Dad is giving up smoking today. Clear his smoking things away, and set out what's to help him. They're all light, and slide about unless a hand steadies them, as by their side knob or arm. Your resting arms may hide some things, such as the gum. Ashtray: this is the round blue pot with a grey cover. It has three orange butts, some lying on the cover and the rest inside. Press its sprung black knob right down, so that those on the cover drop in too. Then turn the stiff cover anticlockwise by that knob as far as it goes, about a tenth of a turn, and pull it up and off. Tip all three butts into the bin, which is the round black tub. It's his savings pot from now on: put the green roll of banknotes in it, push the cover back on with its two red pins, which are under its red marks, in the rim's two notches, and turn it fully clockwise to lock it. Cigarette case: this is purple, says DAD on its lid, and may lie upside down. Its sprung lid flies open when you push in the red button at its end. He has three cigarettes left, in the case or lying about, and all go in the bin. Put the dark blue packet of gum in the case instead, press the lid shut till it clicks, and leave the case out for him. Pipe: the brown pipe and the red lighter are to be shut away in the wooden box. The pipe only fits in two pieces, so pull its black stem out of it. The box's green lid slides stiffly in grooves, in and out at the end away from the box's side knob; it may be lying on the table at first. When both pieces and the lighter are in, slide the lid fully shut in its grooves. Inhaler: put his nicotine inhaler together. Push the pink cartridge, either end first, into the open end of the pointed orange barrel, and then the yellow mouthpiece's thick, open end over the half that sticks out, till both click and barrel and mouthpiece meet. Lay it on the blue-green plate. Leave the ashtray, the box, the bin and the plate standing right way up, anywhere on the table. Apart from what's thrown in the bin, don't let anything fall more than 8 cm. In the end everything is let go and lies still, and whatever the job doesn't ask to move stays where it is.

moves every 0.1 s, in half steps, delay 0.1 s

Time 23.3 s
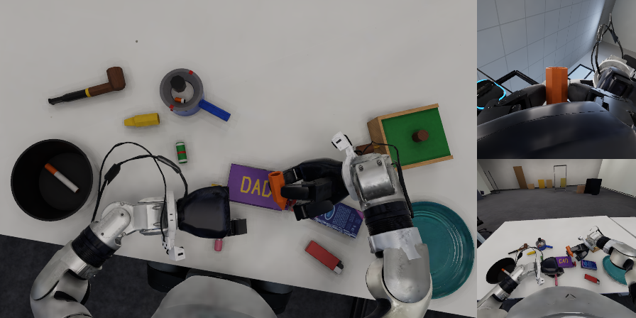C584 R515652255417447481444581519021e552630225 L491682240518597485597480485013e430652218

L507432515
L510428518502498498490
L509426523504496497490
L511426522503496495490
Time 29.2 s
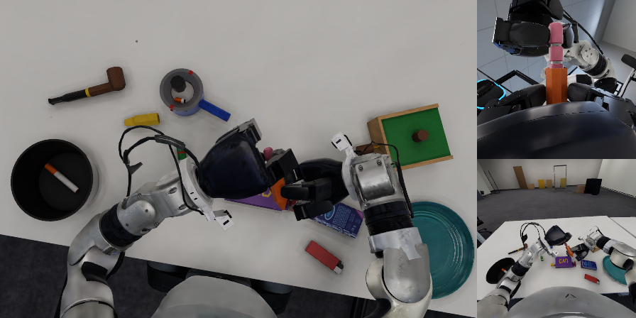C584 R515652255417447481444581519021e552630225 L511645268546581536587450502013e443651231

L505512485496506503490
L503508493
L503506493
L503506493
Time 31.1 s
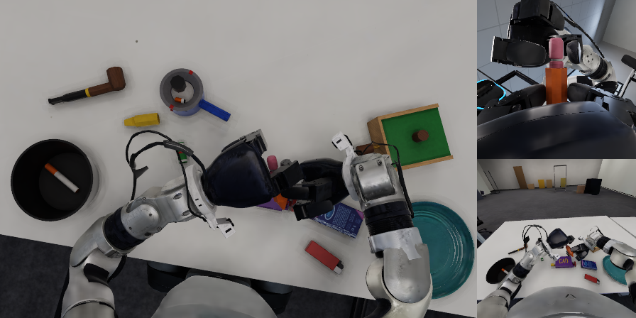C584 R515652255417447481444581519021e552630225 L512647265546583532587451500032e444652230

L489476496502498498507
L477458487502498498506
L476458483500500500506
L483468485500500498505
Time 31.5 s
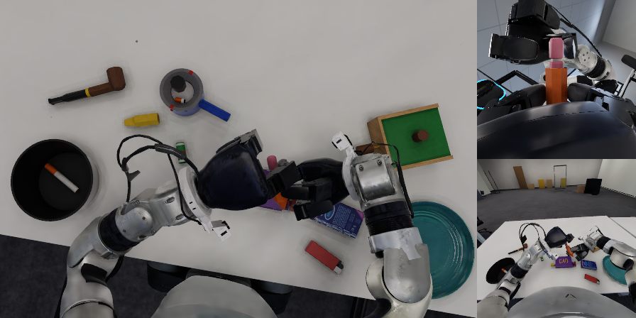C584 R515652255417447481444581519021e552630225 L510643264546582534587451500035e443652230

L491484494498500500505
L496492499500500500505
L494498501498498500505
L493498504496496499505
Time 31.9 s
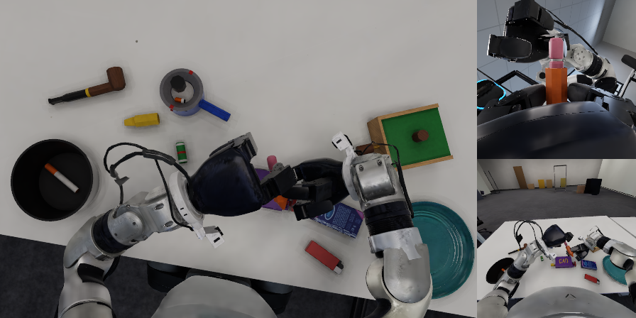C584 R515652255417447481444581519021e552630225 L508640262546582534587451500035e442651231

L481492508492486500505
L470490514487480499505
L457486519481470498505
L450486525477464499505
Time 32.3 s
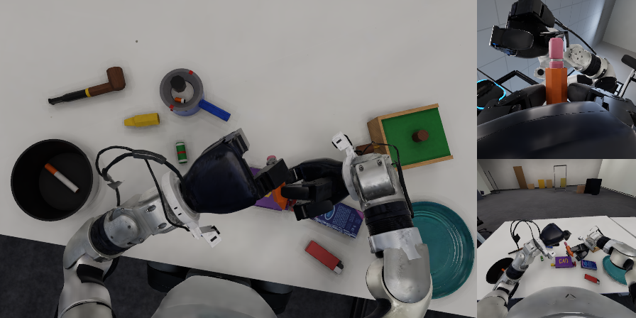C584 R515652255417447481444581519021e552630225 L505638264544583534586450509035e441651230

L446488526477460497505
L444494526477458497505
L442498526477458499505
L441500529477456499505
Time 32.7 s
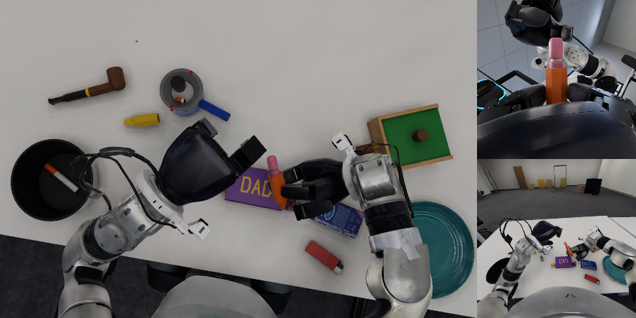C584 R515652255417447481444581519021e552630225 L496636268538587531581452534035e441651230

L441502531475456499505
L441502531477456499505
L443502530477456499505
L443502528477456499505
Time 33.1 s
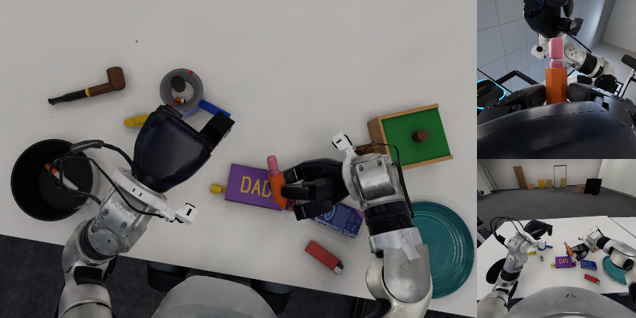C584 R515652255417447481444581519021e552630225 L487636273532591527569458559035e441651230

L441502531477456499505
L441502531477456499505
L439502531478456501505
L439502529478456501505
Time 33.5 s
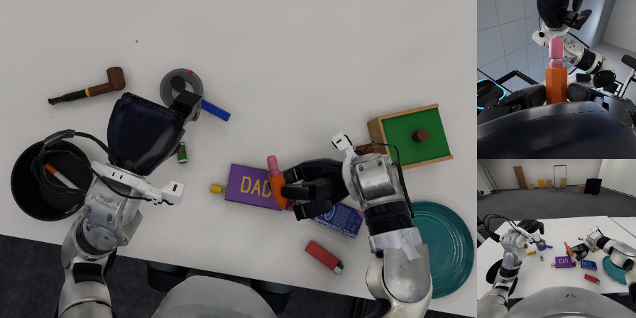C584 R515652255417447481444581519021e552630225 L478636277527594522551467579035e441649233

L439502529478456501505
L439502529477456499505
L441506529478456501505
L441512529478456501505
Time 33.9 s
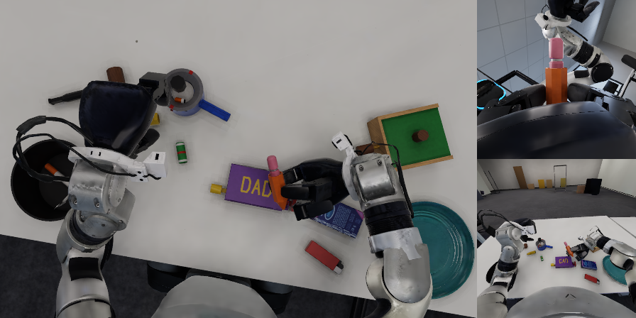C584 R515652255417447481444581519021e552630225 L468636282524596515530478593035e440646235

L446534526480460500505
L450556523482464502505
Re500490502 L461574518486472501505
Re500490502 L468578515490478502500
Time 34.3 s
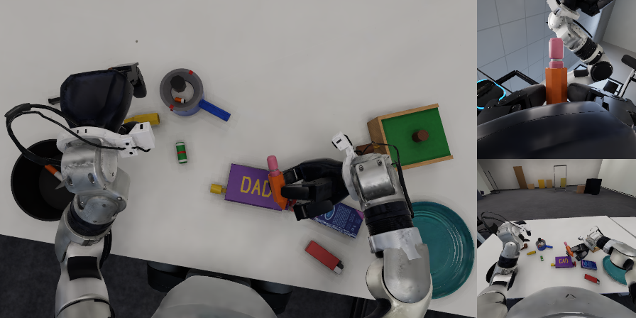C584 R515652255417447481444581519021e552630225 L460643285522597507509490599035e440646235

L474578514495482503500
L474578512495484505500
L478580511495484505500
L480576510495486505500
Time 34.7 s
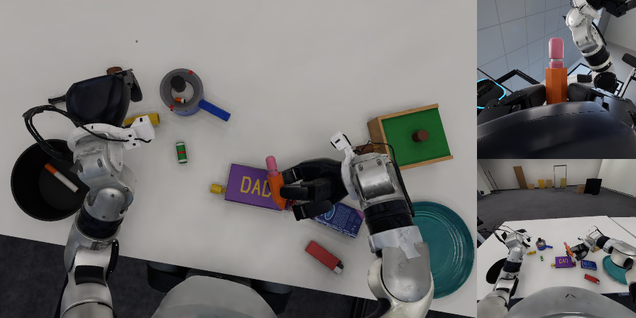C584 R515651255417447481444581519021e552629226 L456657287523597505499495600035e441651230

L485554507497492505500
L487546505496494503500
L489542504496494503500
L489542504495494503500
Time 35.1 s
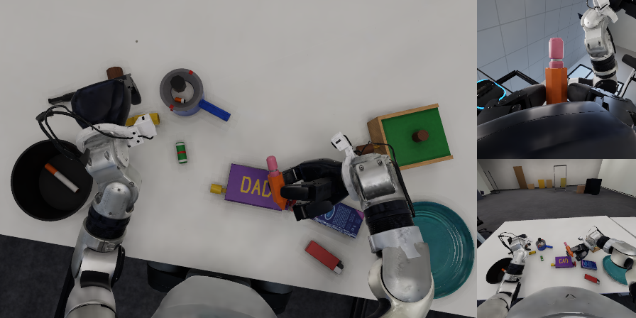C584 R515652254417447481444581518021e552629226 L454667288522597504493498600035e443654227

L491534504496496503500
L492530502496496503500
L494524501
L494522501
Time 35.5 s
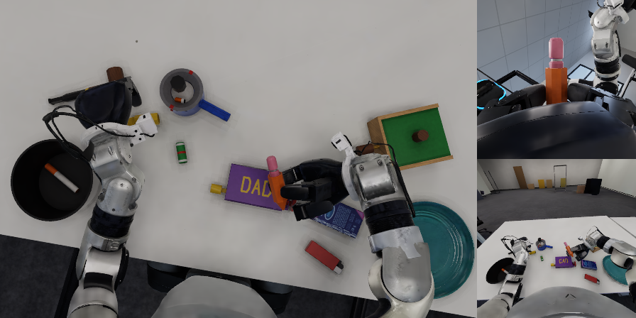C584 R515652255417447481444581518021e552629226 L453672289522597503489500599035e444655226

L494520499498498502500
L494520499
L494518501498498502500
L496512501
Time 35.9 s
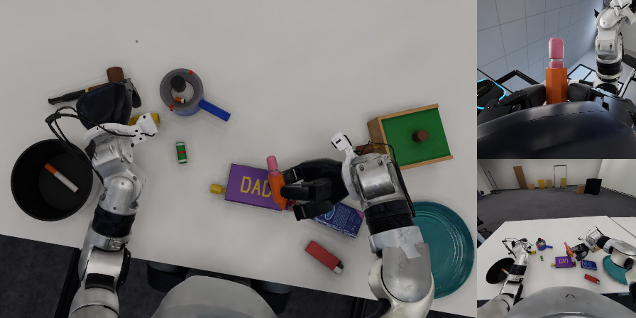C584 R515652255417447481444581519021e552629226 L452675289523597503487500599035e445656226

L498508498
hold
hold
L502514498499500504500
L502522498
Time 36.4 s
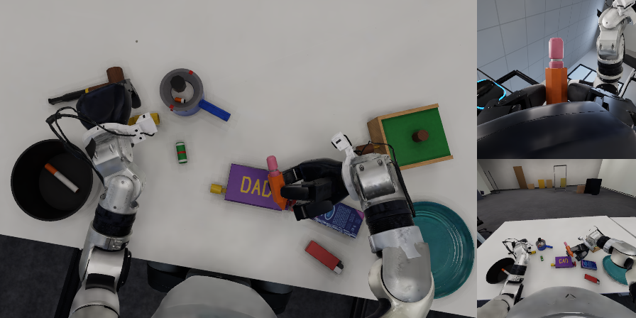C584 R515652255417447481444581519021e552629226 L452676289523597502487501599035e445656226

L504528497
L502524498
L504516497
L504514497
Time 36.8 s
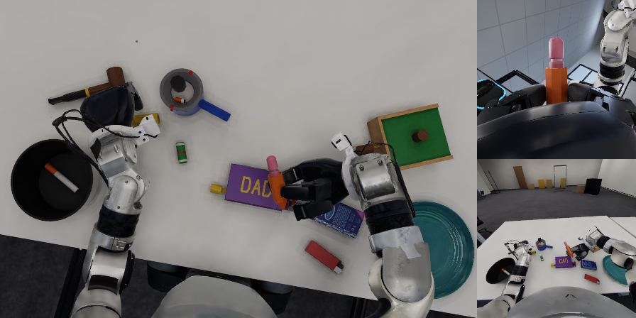C584 R515652255417447481444581519021e552629226 L452680289522598502485501599035e446657225

L504516497
L504520497
L502518500
L502512500
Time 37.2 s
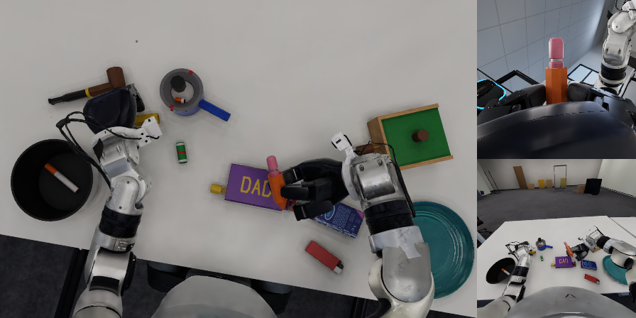C584 R515652255417447481444581519021e552629226 L452683289522598502486501599036e447658224

L502508500
hold
hold
hold
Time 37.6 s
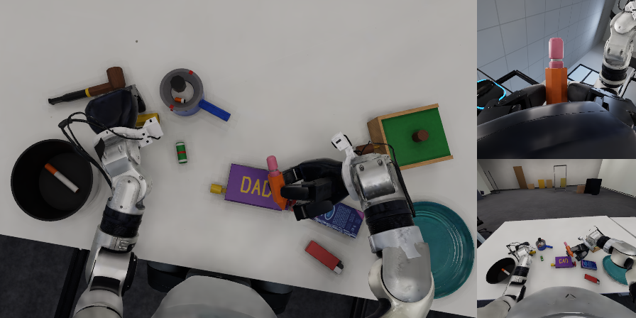C584 R515652255417447481444581519021e552629226 L452684289522598502486501599036e447658224

L502500498501500504462
L502500498501500504462
L500500500501500504474
L498498500500500502482
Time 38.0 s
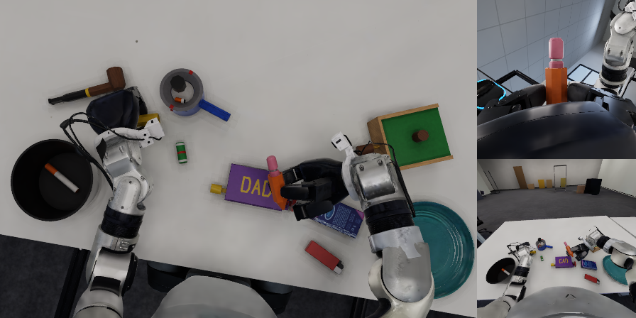C584 R515652255417447481444581519021e552629226 L453684289521598502486501599021e447658224

L498500500500500502482
L498500500500500502482
hold
hold
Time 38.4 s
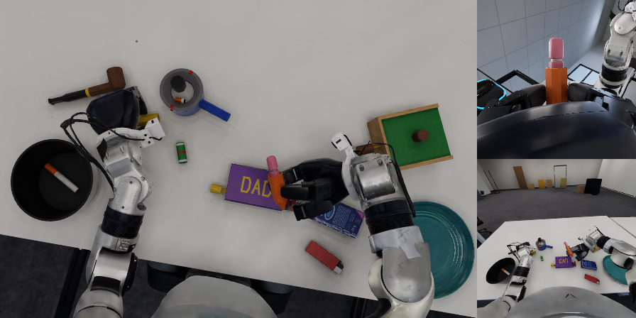C584 R515652255417447481444581519021e552629226 L453684289520598502486501599021e447658224

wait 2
R473502508513498503490 L504470499502504502490
R446504515526494507490 L505440497504508501490
R444502516527494511490 L508434498506510501490
R440504515527494511490 L516430499513516501490
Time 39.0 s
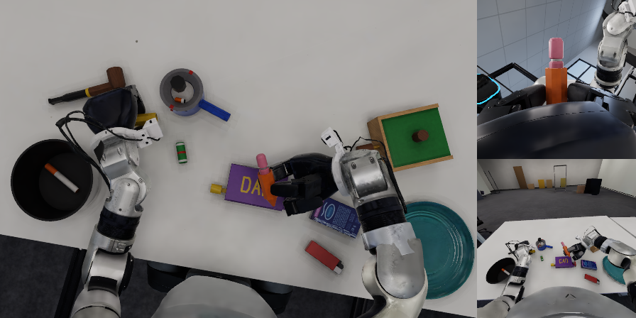C584 R510652256419448474442578524021e549630227 L452679288519598502489500599021e445657224

R438506515529494510490 L522424497517522503490
R440504515527494511490 L520428498517520503490
R436504516529494512490 L522438495517524505490
R430508519531492512490 L525442495519528504490
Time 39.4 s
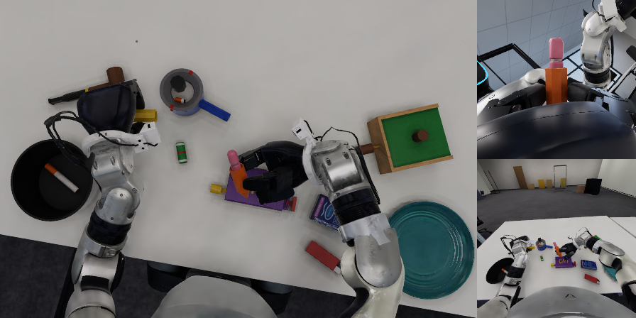C584 R500653259423448463437570534021e543632230 L455667288518598509499491600021e442656225

R442508514526492509490 L522452495517526505490
R475506507515498503490 L525472491517528503490
R498500502 L525482491519532504490
R498500498 L530488489524538505490
